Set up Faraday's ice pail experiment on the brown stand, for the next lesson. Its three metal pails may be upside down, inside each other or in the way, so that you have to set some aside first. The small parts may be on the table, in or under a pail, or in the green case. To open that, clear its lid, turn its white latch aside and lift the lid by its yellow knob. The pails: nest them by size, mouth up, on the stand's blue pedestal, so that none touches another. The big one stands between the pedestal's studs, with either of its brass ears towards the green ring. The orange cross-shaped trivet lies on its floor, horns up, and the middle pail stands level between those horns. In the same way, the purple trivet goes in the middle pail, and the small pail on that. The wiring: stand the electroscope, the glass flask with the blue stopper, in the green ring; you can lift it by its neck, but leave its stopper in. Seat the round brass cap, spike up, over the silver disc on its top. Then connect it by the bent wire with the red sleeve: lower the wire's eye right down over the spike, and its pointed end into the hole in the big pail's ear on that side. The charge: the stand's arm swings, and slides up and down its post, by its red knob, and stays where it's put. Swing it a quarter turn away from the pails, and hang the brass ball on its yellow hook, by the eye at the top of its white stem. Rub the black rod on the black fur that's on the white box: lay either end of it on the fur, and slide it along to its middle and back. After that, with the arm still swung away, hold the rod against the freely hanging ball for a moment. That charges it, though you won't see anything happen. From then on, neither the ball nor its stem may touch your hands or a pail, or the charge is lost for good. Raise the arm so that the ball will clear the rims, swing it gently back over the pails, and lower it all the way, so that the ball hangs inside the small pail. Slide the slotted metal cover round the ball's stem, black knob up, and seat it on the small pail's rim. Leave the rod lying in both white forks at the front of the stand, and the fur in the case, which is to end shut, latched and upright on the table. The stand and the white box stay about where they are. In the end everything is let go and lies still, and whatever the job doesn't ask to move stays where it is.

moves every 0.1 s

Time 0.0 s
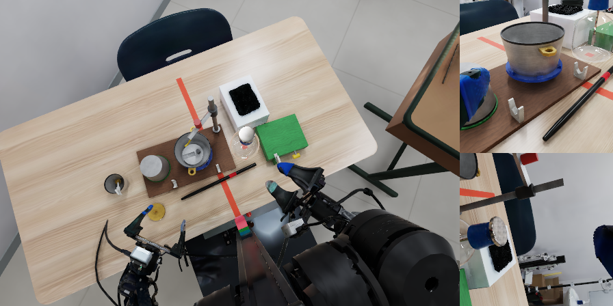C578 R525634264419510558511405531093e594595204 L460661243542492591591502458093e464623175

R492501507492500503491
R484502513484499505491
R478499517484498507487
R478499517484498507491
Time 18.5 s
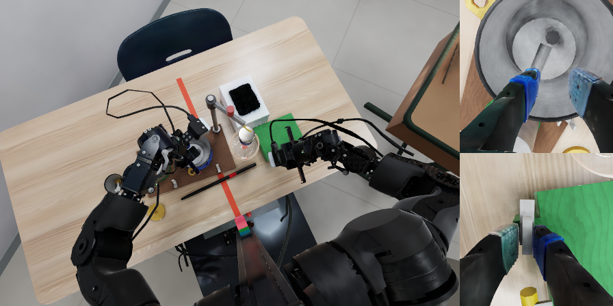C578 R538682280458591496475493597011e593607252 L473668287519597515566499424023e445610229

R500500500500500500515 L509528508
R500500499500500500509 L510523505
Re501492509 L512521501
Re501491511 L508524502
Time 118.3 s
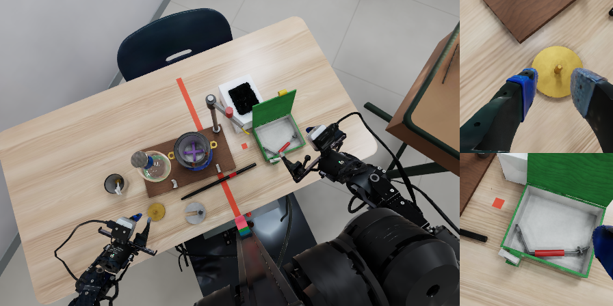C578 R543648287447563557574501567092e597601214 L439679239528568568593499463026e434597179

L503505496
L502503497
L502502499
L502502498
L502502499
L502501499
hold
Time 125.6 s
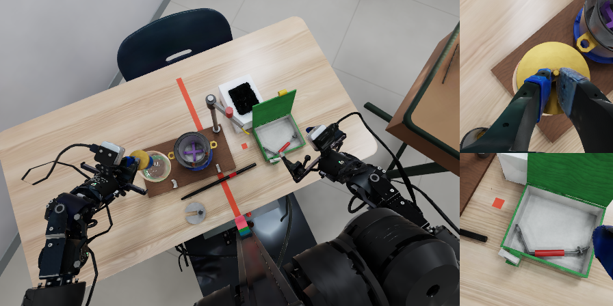C578 R543648287447563557574501567092e597601214 L441649278528573562592497462006e432601192

hold
hold
hold
hold
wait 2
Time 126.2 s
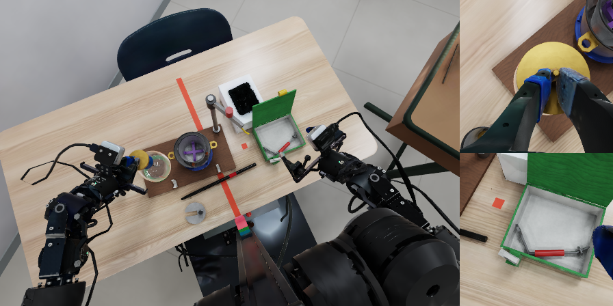C578 R543648287447563557574501567092e597601214 L441649278528573562592497462006e432601192

hold
L500500501
L500501502
L500502502
L500503501
L501504500
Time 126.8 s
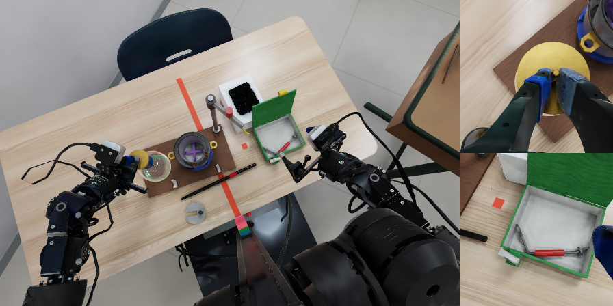C578 R543648287447563557574501567092e597601214 L441650278527574562593498462006e432602193

L501504500
L501503500
hold
hold
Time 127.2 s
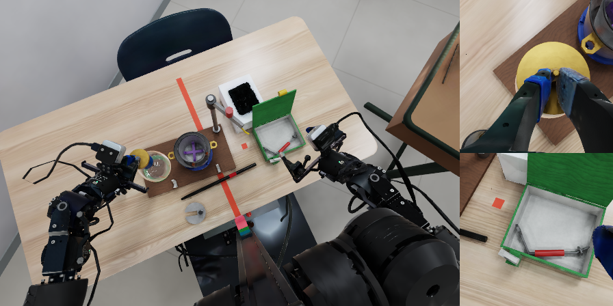C578 R543648287447563557574501567092e597601214 L441650279527573563593498462006e432602193

hold
hold
L500501499499500500520
L500501500500500500520
L501501500500500500514
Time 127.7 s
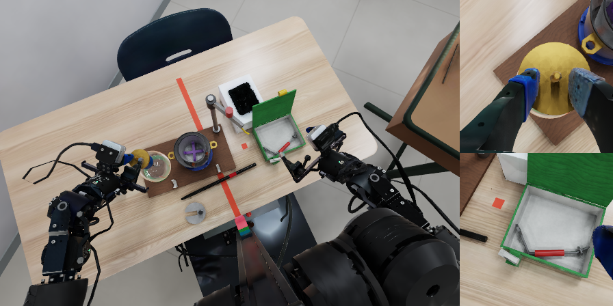C578 R543648287447563557574501567092e597601214 L441650279527573563593498463024e432602193

hold
hold
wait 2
L497484494
L494469488
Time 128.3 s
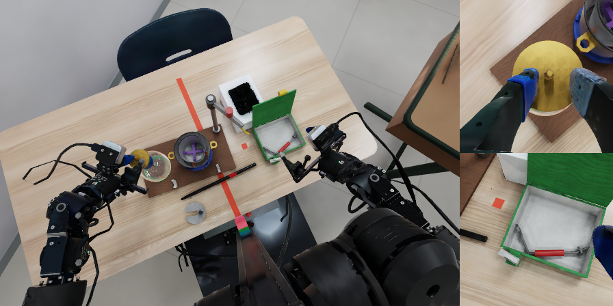C578 R543648287447563557574501567092e597601214 L442650278528573562592497462025e432602193

L487475484504492501500
L484491481506484503500
L489509475504483502500
L492515476505484501500
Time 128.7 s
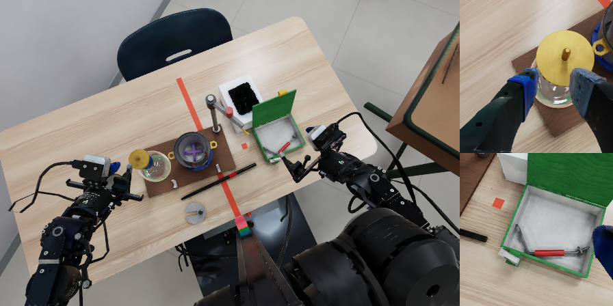C578 R543648287447563557574501567092e597601214 L436643272511566575599502483025e431592183

L492518477505484501500
L494519477504484501500
L495520478504484500500
L495520479505484500500
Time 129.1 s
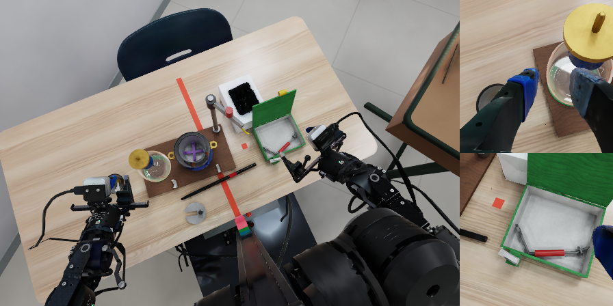C578 R543648287447563557574501567092e597601214 L431648265490557582599506508025e432589179

L495522480505484500500
L497523481506484499500
L497525481506483498500
L495527480506482498500
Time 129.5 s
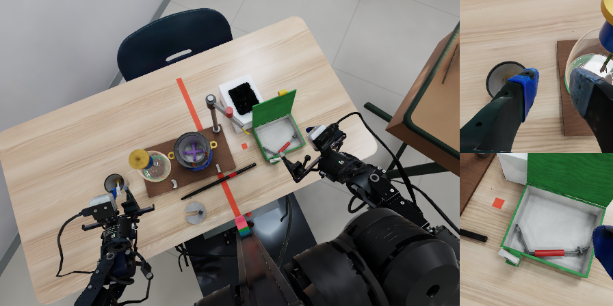C578 R543648287447563557574501567092e597601214 L428654259473549583596506528025e434594177

L495527481507482499500
L495528482506482499500
L499519488503489498500
L499516490504490498500e519520493
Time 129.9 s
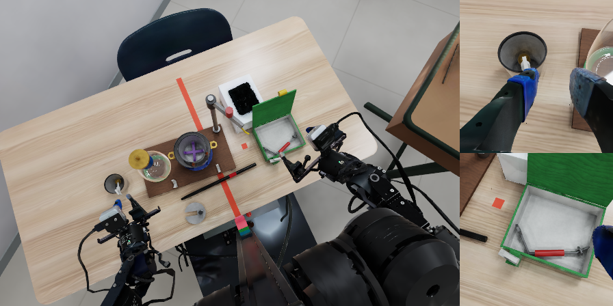C578 R543648287447563557574501567092e597601214 L426664253454541579587502550025e441605175

L494513491505489500500e521521494
L497517488504489499500
L499512492503493500500
L497509497502495500500
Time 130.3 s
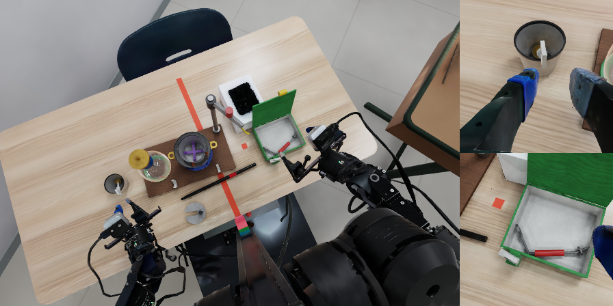C578 R543648287447563557574501567092e597601214 L424669249445538574580500560025e447612174

L495507500502495500500
L495506501503495500500
L494504502503496500500
L494504501502496500500
